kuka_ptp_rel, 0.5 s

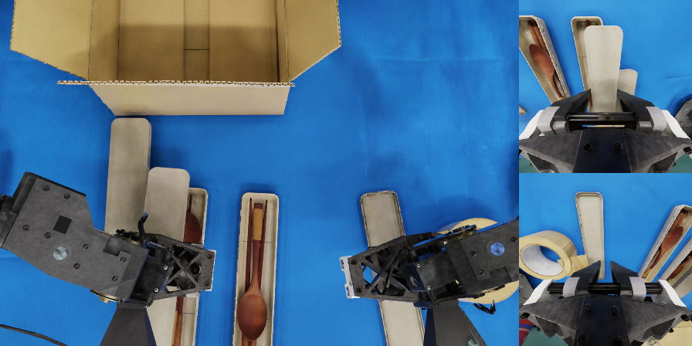R joints 22 3 33 1 50 -77, -124 -161 69, -4 8 -100, -15 99 8, 17. L joints -20 12 21 0 59 74, -121 128 62, 2 4 -100, 6 100 4, 55. Camera -135 12 681, 21 -2 -98, 1 -100 2

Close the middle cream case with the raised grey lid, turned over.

R: GRIP(17.4)
L: PTP_REL {A1 -2.90, A2 1.14, A3 -0.32, A4 1.74, A5 -6.29, A6 -4.79}
L: GRIP(42.7)
